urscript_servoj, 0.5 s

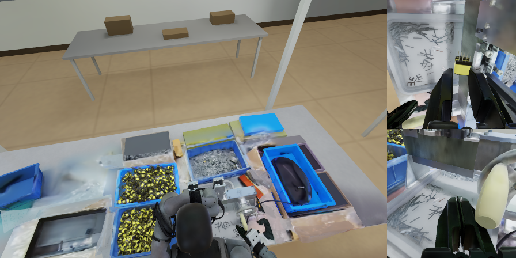R joints 48 -19 -20 -26 31 -23 57, 118 -193 121, 82 53 -21, 55 -84 0, 0. L joints -148 13 -91 11 17 -81 -48, 183 -53 207, 32 4 -95, 94 8 32, 16. Camera -120 5 1100, 67 -3 -74, -8 -100 -3
servoj([0.8418, -0.3344, -0.3567, -0.4505, 0.5466, -0.4089, 0.9938]) # right
rq_move(255) # right
servoj([-2.5838, 0.2243, -1.5887, 0.1956, 0.3033, -1.4176, -0.8328]) # left
rq_move(204) # left

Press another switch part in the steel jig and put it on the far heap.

servoj([-2.5095, 0.1365, -1.6403, 0.2405, 0.5322, -1.3344, -0.9627]) # left
rq_move(225) # left
